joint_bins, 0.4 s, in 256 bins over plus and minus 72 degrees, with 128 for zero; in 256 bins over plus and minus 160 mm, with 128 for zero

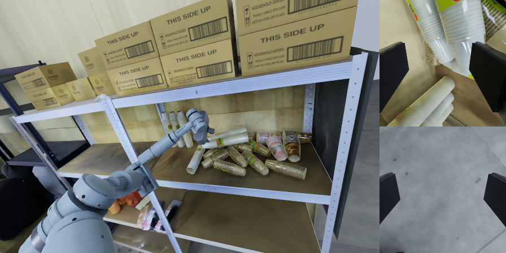R joints 114 -76 -88 -78 16 51 -6, 564 -420 -286, 57 -2 -82, 0 -100 3, 88. L joints -134 -42 110 -110 -18 96 40, 649 707 147, 50 45 -74, -67 -34 -66, 61. Base. Head 54 32. Camera 145 33 613, 47 78 -41, 77 -59 -24

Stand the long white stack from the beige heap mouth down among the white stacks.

128 128 128 128 128 128 128 251 128 117 109 133 109 123 117 177 128 128 128 128 128
